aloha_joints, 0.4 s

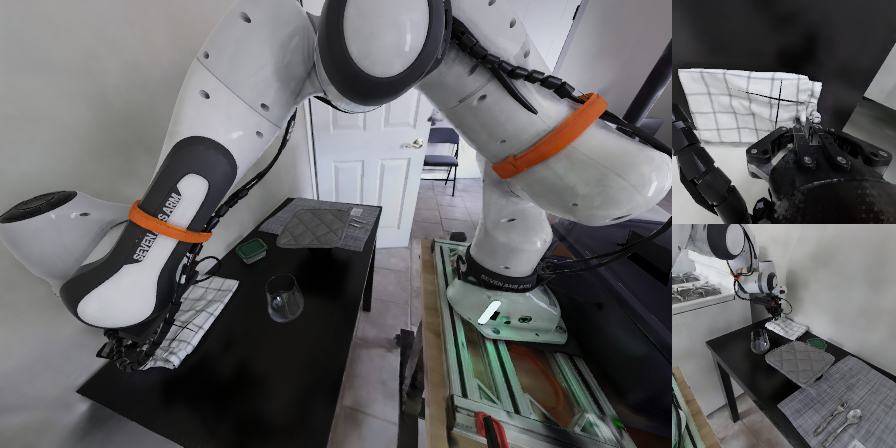R joints 18 49 9 -86 -19 141 26, 678 309 39, 15 1 -99, -19 98 -2, 9. Camera 208 417 481, 28 -79 -54, -95 -31 -4
[0.310, 0.860, 0.155, -1.497, -0.328, 2.468, 0.449, 0.11]

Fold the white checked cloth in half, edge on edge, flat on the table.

[0.304, 0.628, 0.209, -1.553, -0.274, 2.284, 0.434, 0.00]
